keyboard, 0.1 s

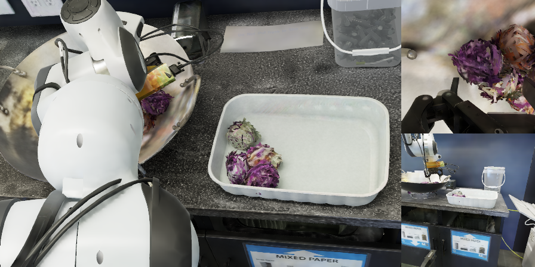R -293 742 720, -3 95 32, -91 11 -40, 79. Camera 873, -17 78 61, 98 21 0

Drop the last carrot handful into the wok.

> x1
